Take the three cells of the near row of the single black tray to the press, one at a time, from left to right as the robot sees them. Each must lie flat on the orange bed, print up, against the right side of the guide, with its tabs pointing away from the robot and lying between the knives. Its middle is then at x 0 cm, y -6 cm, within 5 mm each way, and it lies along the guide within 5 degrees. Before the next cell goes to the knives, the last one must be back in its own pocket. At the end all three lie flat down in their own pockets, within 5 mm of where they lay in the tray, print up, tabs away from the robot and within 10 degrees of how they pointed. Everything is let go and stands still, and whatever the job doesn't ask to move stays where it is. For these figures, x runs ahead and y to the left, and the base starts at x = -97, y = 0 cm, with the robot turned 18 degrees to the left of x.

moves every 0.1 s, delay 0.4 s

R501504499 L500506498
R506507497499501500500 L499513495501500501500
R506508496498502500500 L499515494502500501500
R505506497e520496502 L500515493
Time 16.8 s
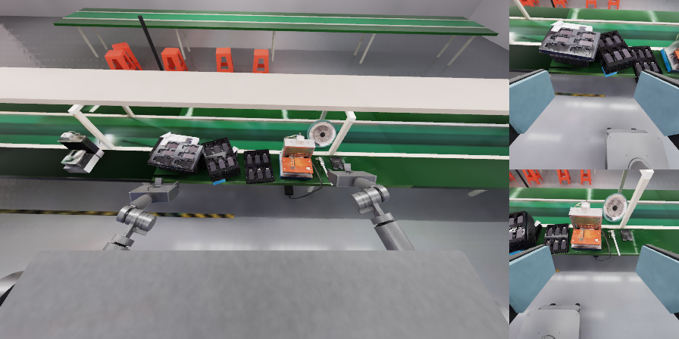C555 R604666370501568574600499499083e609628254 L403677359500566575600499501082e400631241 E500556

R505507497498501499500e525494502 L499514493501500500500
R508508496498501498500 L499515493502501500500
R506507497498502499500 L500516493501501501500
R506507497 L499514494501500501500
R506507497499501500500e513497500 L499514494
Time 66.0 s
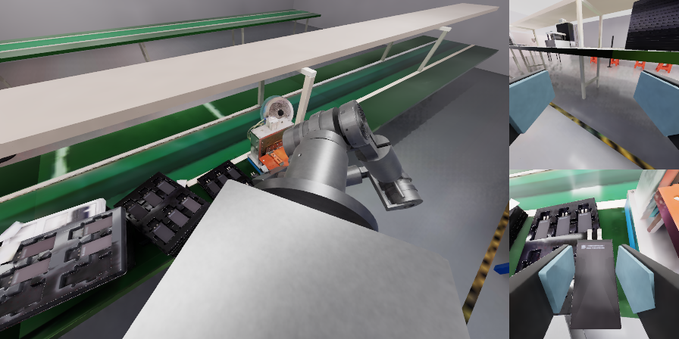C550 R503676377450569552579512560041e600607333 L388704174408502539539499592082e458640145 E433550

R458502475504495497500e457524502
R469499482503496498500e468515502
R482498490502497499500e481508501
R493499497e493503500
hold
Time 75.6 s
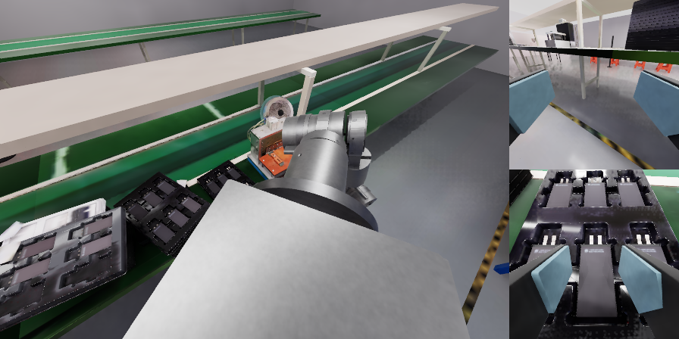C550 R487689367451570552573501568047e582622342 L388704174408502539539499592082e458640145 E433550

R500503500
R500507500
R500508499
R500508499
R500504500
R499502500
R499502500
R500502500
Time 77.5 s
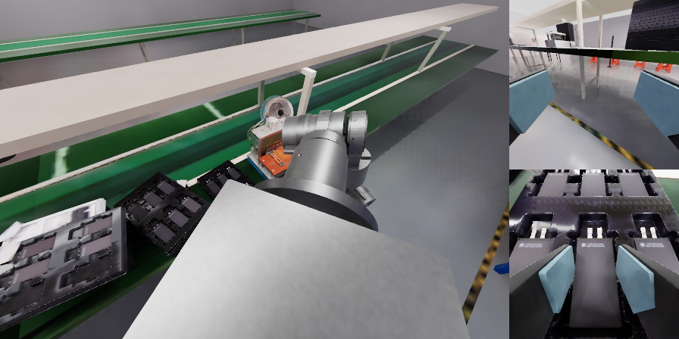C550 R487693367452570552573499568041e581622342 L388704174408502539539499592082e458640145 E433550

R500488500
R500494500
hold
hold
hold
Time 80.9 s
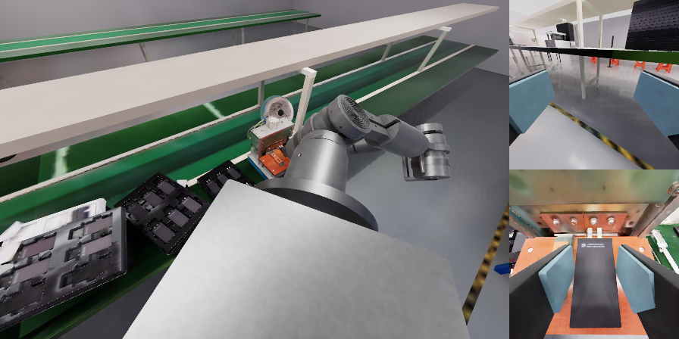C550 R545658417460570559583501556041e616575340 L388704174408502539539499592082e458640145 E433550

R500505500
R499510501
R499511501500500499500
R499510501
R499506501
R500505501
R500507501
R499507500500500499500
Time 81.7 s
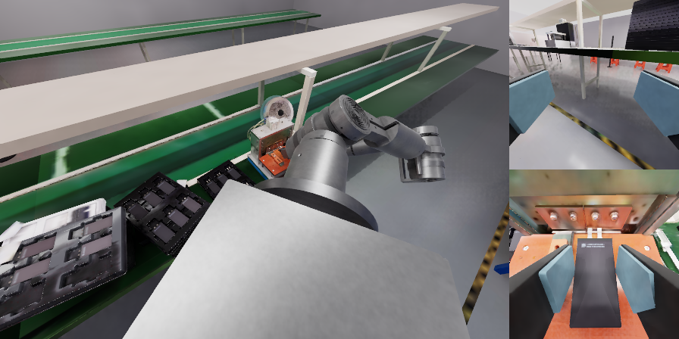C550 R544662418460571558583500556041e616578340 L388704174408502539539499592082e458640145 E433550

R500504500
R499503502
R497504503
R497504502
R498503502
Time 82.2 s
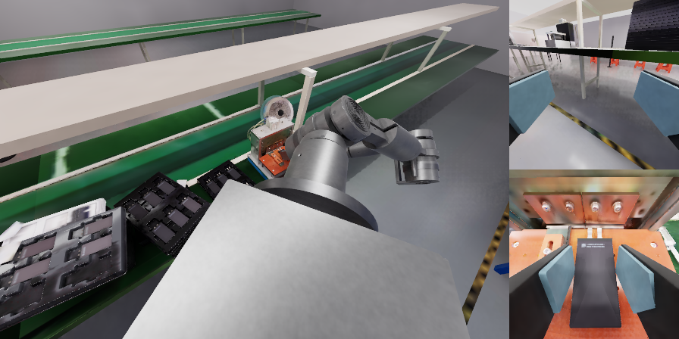C550 R544665418461571558583500556041e615580341 L388704174408502539539499592082e458640145 E433550

R498501502
R498500503
R498501503
R498501502
R499500502
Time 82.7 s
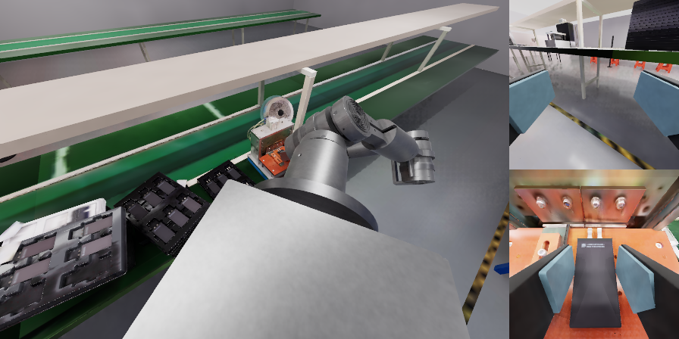C550 R543666419461571558583499556041e614582342 L388704174408502539539499592082e458640145 E433550

R499500502
R499501502
R499501502
R499500502
R499500502
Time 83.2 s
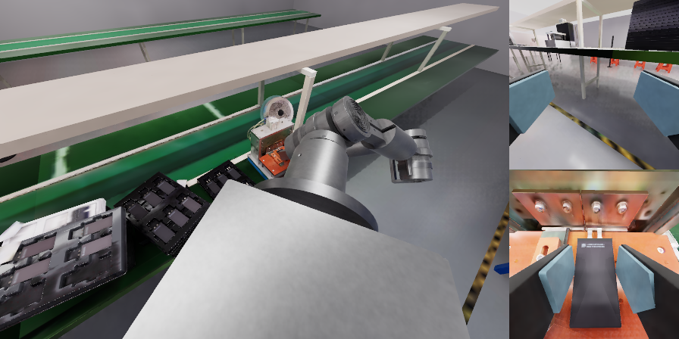C550 R542666420461571558582499557041e614582343 L388704174408502539539499592082e458640145 E433550

R498500502
R498500502
R499501502
R499501502
R499500502
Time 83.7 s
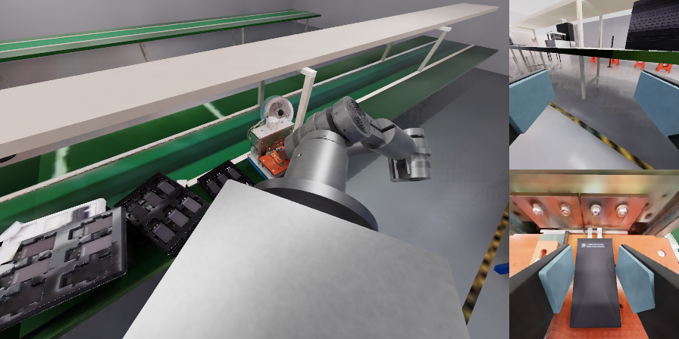C550 R542666421461571558583499556041e613582345 L388704174408502539539499592082e458640145 E433550

hold
hold
hold
hold
R498502501
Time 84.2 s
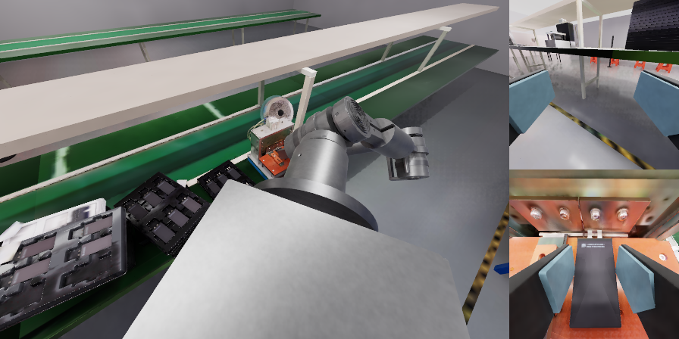C550 R541666422461571558582499557041e613582346 L388704174408502539539499592082e458640145 E433550

R497504502501500501500
R498503502501500501514
R500501500500500500506
hold
hold
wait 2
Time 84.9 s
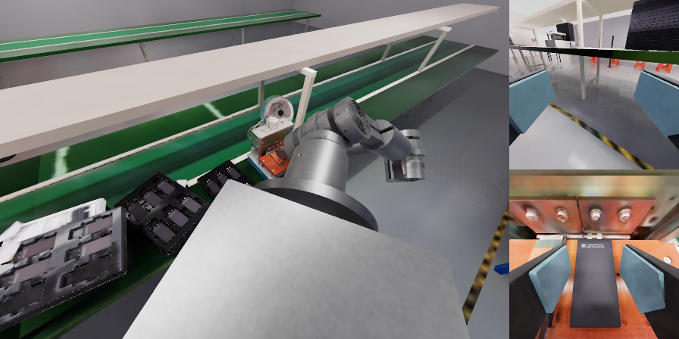C550 R541667423461570559583499556050e612584346 L388704174408502539539499592082e458640145 E433550

hold
R501495501499501500500
R502490502
R501494502499500500473
R500499501499500500473
R500500500500500500487
hold
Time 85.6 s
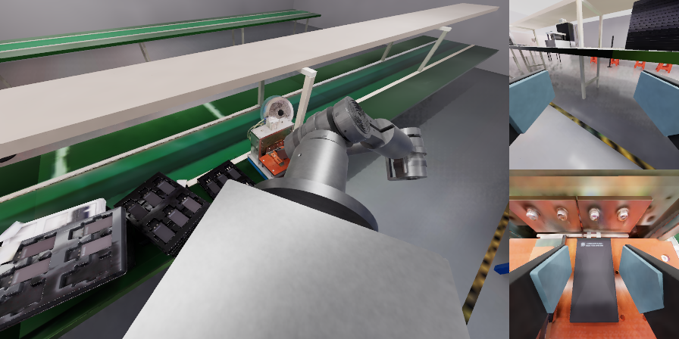C550 R541665423461571559583500556048e612582346 L388704174408502539539499592082e458640145 E433550

hold
hold
hold
R501503500
R501505500
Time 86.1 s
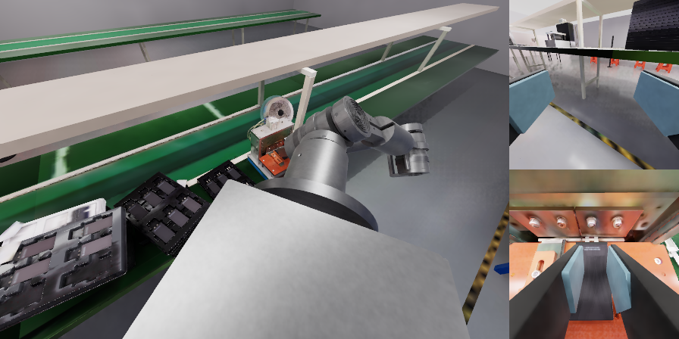C550 R541665424461571558583500556022e613580348 L388704174408502539539499592082e458640145 E433550

R500504500
R500502500
R500502500
R500502500
R500502500
hold
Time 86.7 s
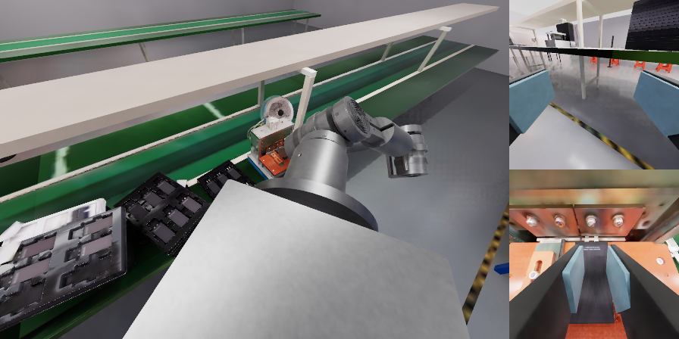C550 R541665424461571558583500555022e612581347 L388704174408502539539499592082e458640145 E433550

R496501498
R494501497
R494500497
R494500497
R494501497
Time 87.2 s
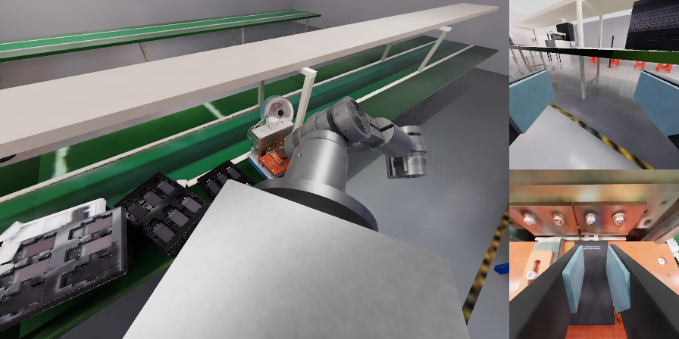C550 R541666424461571559583500555022e612582347 L388704174408502539539499592082e458640145 E433550

R495501497
R496500497
R496500498
R496500498
R497500498
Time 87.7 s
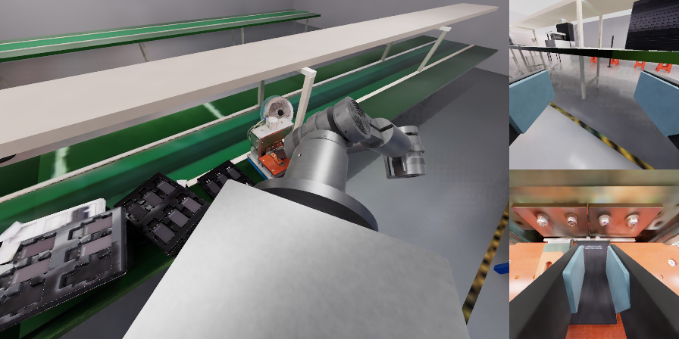C550 R538666422461571559583500556022e612583348 L388704174408502539539499592082e458640145 E433550

R497501498
R501496500
R505492502
R504495501
hold
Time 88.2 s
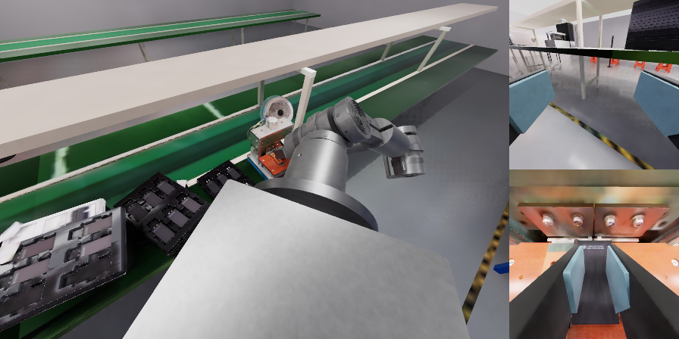C550 R537666422462571559583499556021e611582348 L388704174408502539539499592082e458640145 E433550

hold
hold
R501503502
R501506503
R501504502
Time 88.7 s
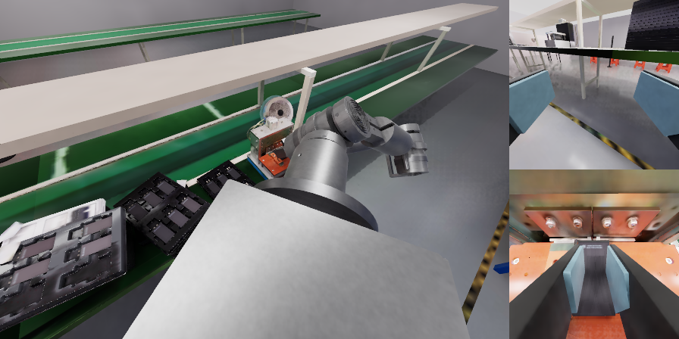C550 R538664421461571558583500556021e612581348 L388704174408502539539499592082e458640145 E433550

R500502500
R500502500
R500502500
R500503500
R500503500
R504501501
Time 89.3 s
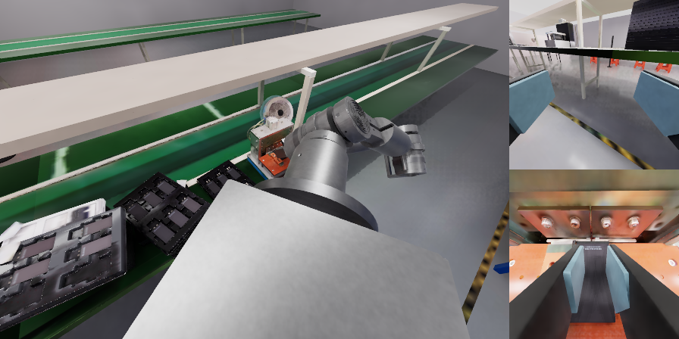C550 R538665422461571558583500556021e612582348 L388704174408502539539499592082e458640145 E433550

R508501503
R506501502
R506500502
R507500502
R507501502
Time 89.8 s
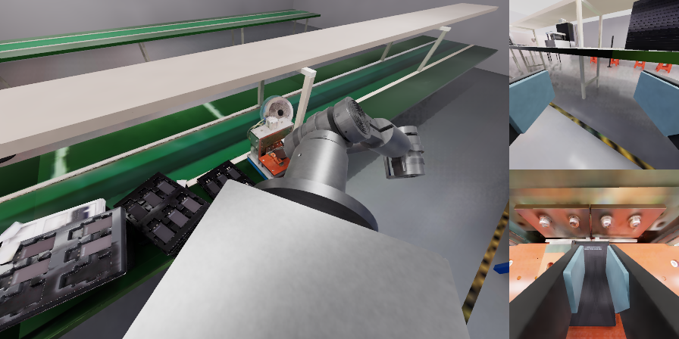C550 R538666423460571558583501556021e612583348 L388704174408502539539499592082e458640145 E433550

R506501502
R506501502
R506501502
R505500502
R503500501
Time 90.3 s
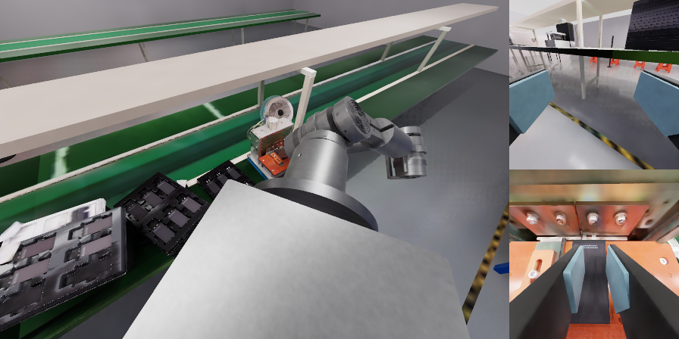C550 R541666424460571558583501556021e612582347 L388704174408502539539499592082e458640145 E433550

R498497499
R495493498
R494494498500500500526
R493496499500500500526
R496498500500500500512
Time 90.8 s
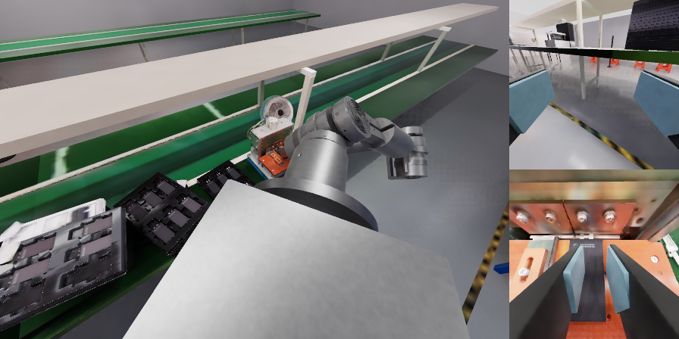C550 R544666425461571559583500555021e613581346 L388704174408502539539499592082e458640145 E433550

hold
hold
hold
hold
hold
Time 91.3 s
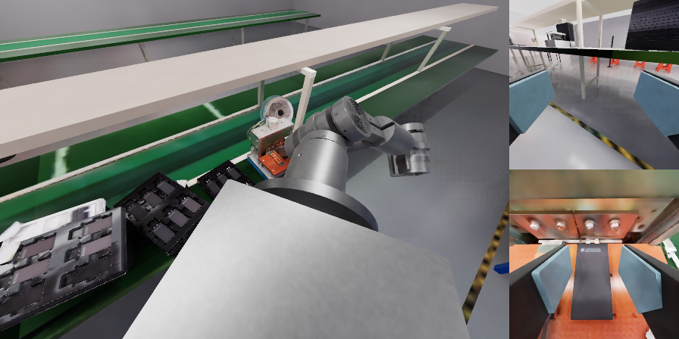C550 R542664424461571558583500555047e613580347 L388704174408502539539499592082e458640145 E433550

R499506499
R498512498
R498508499
R499503500
R499502500
R499502499
hold
R500501500500500500488
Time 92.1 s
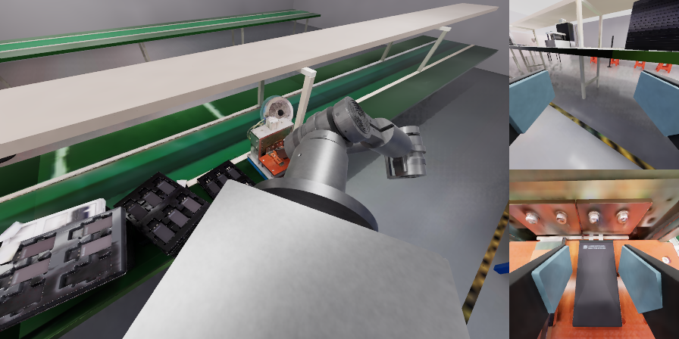C550 R540666424461571558583501555047e612582347 L388704174408502539539499592082e458640145 E433550

R500501500500500500488
R500501500500500500495
R500500500500500500495
R500500500500500500495
R503500496500500500505
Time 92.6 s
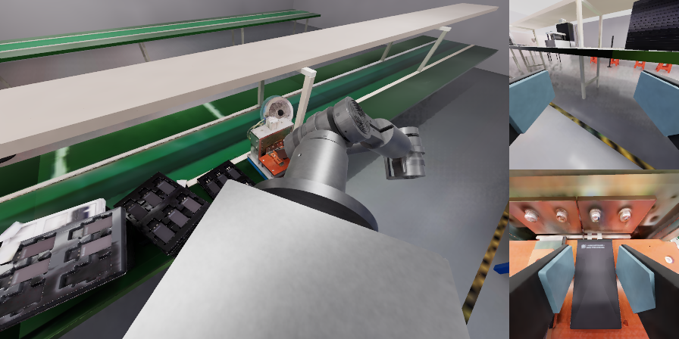C550 R540667423460571558583501555041e612583347 L388704174408502539539499592082e458640145 E433550

R506499492
R505499493
R504499494
R505499493
R505499493
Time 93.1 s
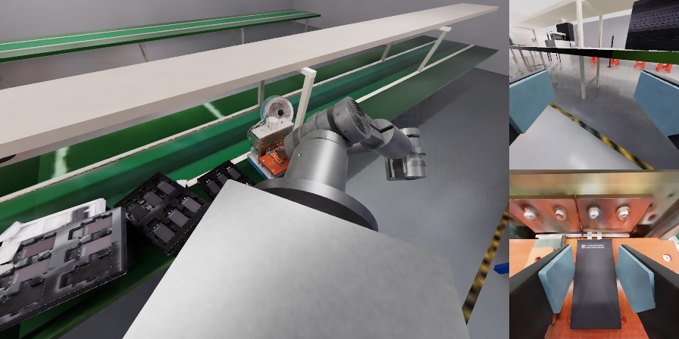C550 R542667422461571559583500555041e613583345 L388704174408502539539499592082e458640145 E433550

R503499496
R502495498
R501490499
R502489499
R502489498
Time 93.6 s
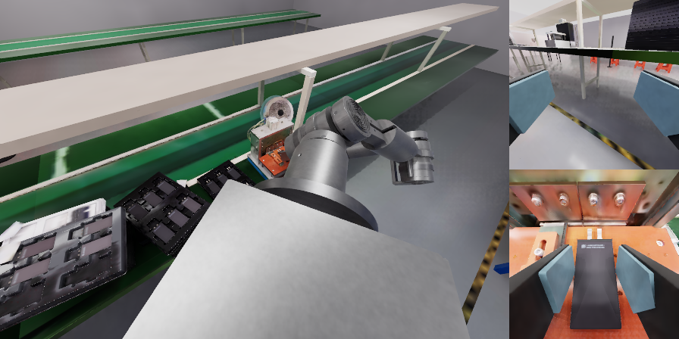C550 R544667419461571558583500555041e614581341 L388704174408502539539499592082e458640145 E433550

R502489498
R502489499
R501493500
hold
hold
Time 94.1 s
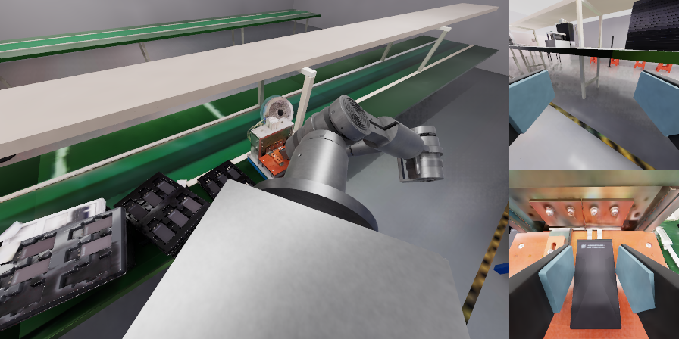C550 R545661417461571558583500555041e616577341 L388704174408502539539499592082e458640145 E433550

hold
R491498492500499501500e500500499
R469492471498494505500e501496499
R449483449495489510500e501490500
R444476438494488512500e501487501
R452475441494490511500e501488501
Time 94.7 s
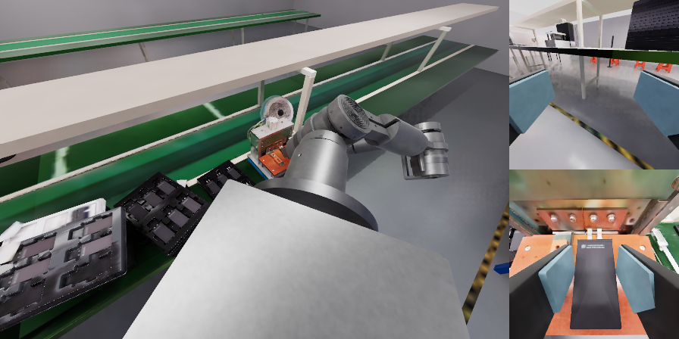C550 R544658416461571559583501555041e616574341 L388704174408502539539499592082e458640145 E433550

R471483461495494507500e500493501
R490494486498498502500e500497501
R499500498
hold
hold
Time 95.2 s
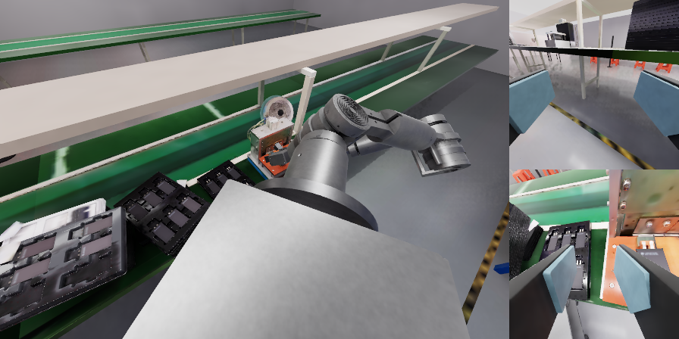C550 R519648390439566544570520568038e617570341 L388704174408502539539499592082e458640145 E433550

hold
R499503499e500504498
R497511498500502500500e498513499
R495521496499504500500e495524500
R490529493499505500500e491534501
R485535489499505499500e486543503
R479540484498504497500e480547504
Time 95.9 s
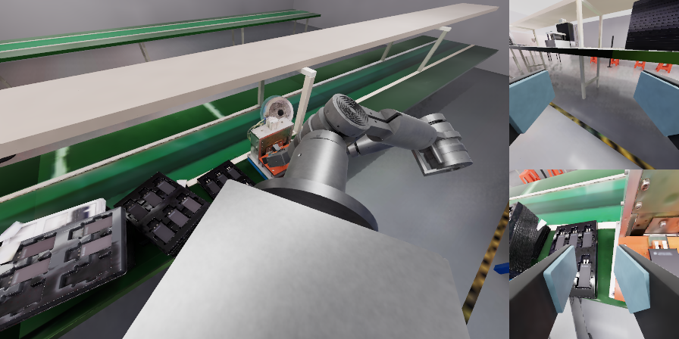C550 R518649388439566543570521568037e615573342 L388704174408502539539499592082e458640145 E433550

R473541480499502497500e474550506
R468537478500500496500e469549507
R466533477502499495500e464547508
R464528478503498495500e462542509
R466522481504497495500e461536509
